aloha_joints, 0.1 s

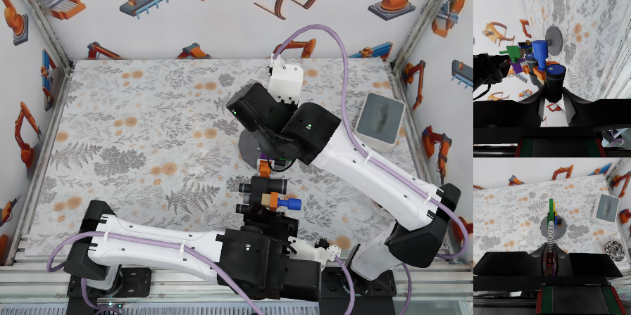R joints 57 87 98 -65 48 48, 283 -88 311, 84 -10 -53, -13 -99 -2, 15. L joints -100 105 105 -77 -54 8, 81 -52 262, 76 -27 -59, -61 4 -79, 37. Camera -177 -3 948, 50 -1 -87, 0 -100 1
[-1.739, 1.831, 1.835, -1.339, -0.943, 0.147, 0.40, 0.990, 1.516, 1.718, -1.133, 0.845, 0.829, 0.16]

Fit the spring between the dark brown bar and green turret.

[-1.738, 1.851, 1.843, -1.356, -0.947, 0.139, 0.00, 1.012, 1.513, 1.722, -1.177, 0.833, 0.836, 0.00]
